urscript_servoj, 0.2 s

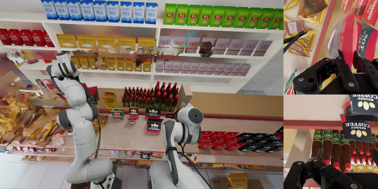R joints -4 -64 -6 -160 -2 125 -7, 347 -294 418, 49 0 -87, 0 100 -1, 88. L joints 11 42 30 -50 -19 88 107, 660 561 366, 0 0 -100, 95 30 0, 20. Camera -86 -43 1155, 65 0 -76, 3 -100 3
servoj([-0.0730, -1.1151, -0.1061, -2.7915, -0.0369, 2.1767, -0.1178]) # right
rq_move(0) # right
servoj([0.1884, 0.7361, 0.5215, -0.8679, -0.3351, 1.5340, 1.8632]) # left
rq_move(196) # left

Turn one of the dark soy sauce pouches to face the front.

servoj([0.2039, 0.7426, 0.5333, -0.7705, -0.3510, 1.4625, 1.6068]) # left
rq_move(254) # left
